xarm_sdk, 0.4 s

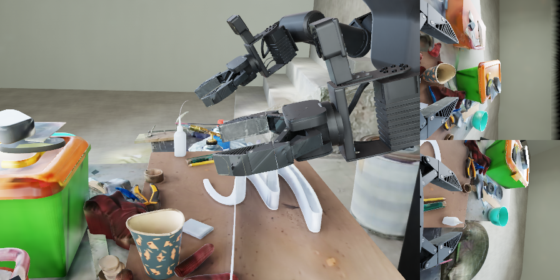R 372 -259 177, 83 14 -54, 16 -99 0, 88. L 377 228 223, 96 -13 -26, -14 -99 0, 108. Camera 399 690 399, -6 -94 -33, -100 6 1
right.set_servo_cartesian([371.6, -258.5, 177.2, -179.9, -57.1, 9.4])
right.set_gripper_position(695)
left.set_servo_cartesian([377.4, 227.6, 223.4, -179.4, -75.2, -8.6])
left.set_gripper_position(850)

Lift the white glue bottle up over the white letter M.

right.set_servo_cartesian([363.4, -279.8, 121.2, -179.9, -57.4, 11.2])
right.set_gripper_position(544)
